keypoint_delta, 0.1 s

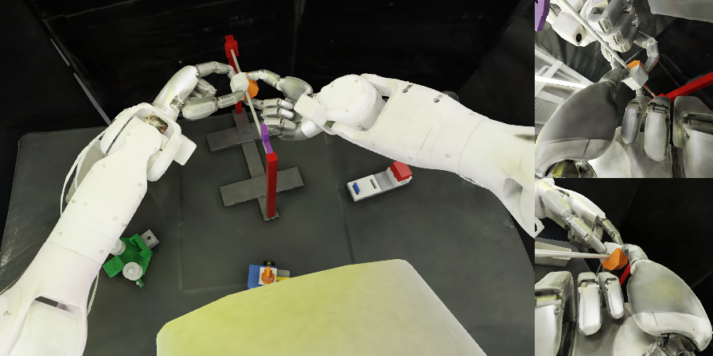R -37 543 443, -92 -26 30, 32 -93 16, 42, tips -53 -70 200, -50 -123 200, -27 -77 97, -7 -79 92, 11 -86 82. L -60 539 440, 91 33 25, -31 12 94, 27, tips -48 76 195, -49 113 195, -27 78 98, -5 80 93, 13 86 84. Camera 800, 0 91 42, 100 0 0

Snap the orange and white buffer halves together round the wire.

R498500499500503498503495501r500500500 L500500500508497475492503525t500500500i500500500r500500500
